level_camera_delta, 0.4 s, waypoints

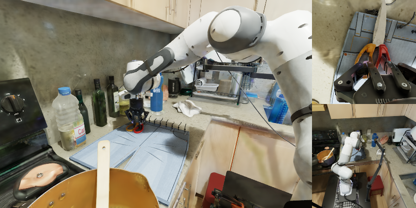R -99 401 746, 0 100 0, 96 0 -27, 26. Camera 432, 0 34 94, 100 -1 0

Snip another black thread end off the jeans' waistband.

R504492456500500500475
